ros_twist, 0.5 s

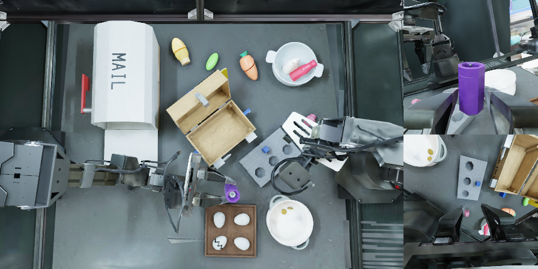R 50 -231 133, -2 12 -99, 63 77 8, 38. L -62 -72 123, -19 -98 5, -96 17 -23, 30. Camera -8 0 851, 11 -1 -99, 0 -100 1

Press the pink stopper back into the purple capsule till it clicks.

right_twist: {linear: {x: 0.065, y: -0.075, z: -0.044}, angular: {x: -0.34, y: -0.29, z: -0.01}}
right_gripper: {position: 0.043}
left_twist: {linear: {x: 0.000, y: 0.000, z: 0.000}, angular: {x: 0.00, y: 0.00, z: 0.00}}
left_gripper: {position: 0.000}
